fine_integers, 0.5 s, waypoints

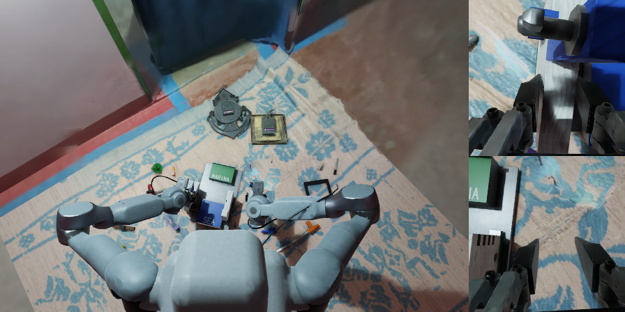R 368 -115 170, 39 -3 -92, -8 -100 0, 36. L 371 192 107, 24 -8 -97, -24 -97 2, 30. Camera 48 -24 1555, 35 0 -94, 0 -100 0
36846,-11518,16963,30646,-1257,6202,3590,37088,19196,10717,30395,-3689,3909,2967

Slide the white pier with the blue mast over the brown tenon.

36864,-11539,16959,30638,-1265,6221,3629,35725,18821,10661,30082,-3892,3616,0
